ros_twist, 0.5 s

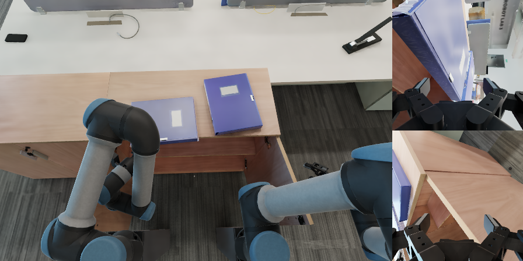R 292 -543 438, 55 48 -68, -51 -46 -73, 85. L 419 173 484, 78 -56 -28, 22 -18 96, 85. Camera 76 -34 1442, 40 -1 -92, -3 -100 -1

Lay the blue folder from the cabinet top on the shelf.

right_twist: {linear: {x: 0.000, y: 0.000, z: 0.000}, angular: {x: 0.00, y: 0.00, z: 0.00}}
right_gripper: {position: 0.085}
left_twist: {linear: {x: 0.011, y: 0.000, z: -0.048}, angular: {x: -0.13, y: -0.18, z: 0.17}}
left_gripper: {position: 0.085}
